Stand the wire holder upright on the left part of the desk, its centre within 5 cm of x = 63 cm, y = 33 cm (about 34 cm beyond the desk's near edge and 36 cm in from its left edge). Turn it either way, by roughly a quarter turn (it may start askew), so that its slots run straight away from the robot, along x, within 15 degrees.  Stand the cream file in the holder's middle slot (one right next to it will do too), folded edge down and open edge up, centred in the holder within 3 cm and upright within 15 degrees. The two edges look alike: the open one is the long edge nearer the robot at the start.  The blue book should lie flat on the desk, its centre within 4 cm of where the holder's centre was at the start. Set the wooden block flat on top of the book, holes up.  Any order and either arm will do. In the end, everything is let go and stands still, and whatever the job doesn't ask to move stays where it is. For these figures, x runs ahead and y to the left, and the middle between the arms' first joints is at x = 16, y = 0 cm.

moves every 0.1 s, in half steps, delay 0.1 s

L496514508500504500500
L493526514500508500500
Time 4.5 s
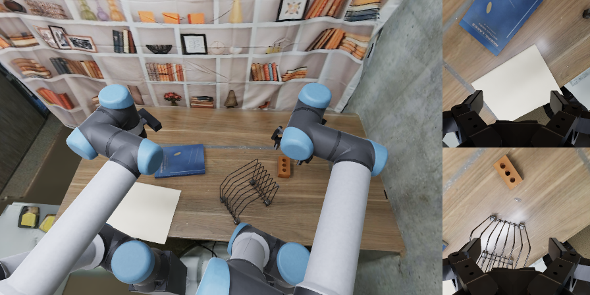C556 R551681363499600502573502432085 L424682363498600500573501431085

L482562535500520500500
L471596550500530500500
L462628566498540500500
L454650579498546498500
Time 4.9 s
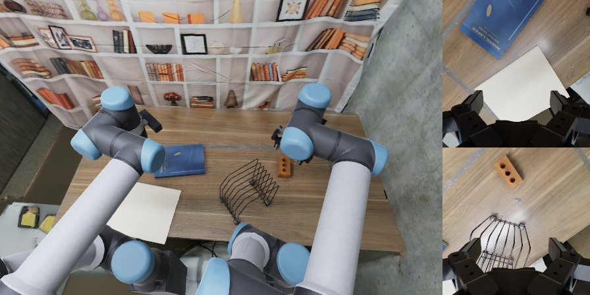C556 R551681363499600502573502432085 L423690368498600500566502425085

L451664585498550498500
L449672587498552498500
L447676587498554498500
L447676587498554500500
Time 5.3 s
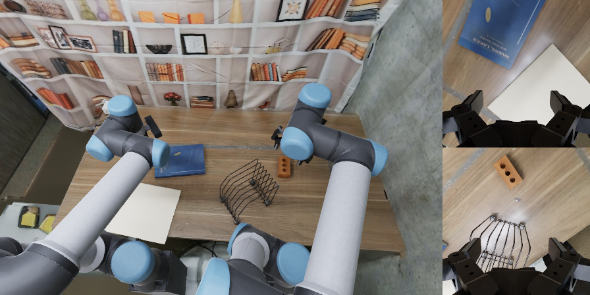C556 R551681363499600502573502432085 L417709379499600500549501413085

L447676587498554500500
L447676587498554498500
L448668583498552498500
L450662577498550498500
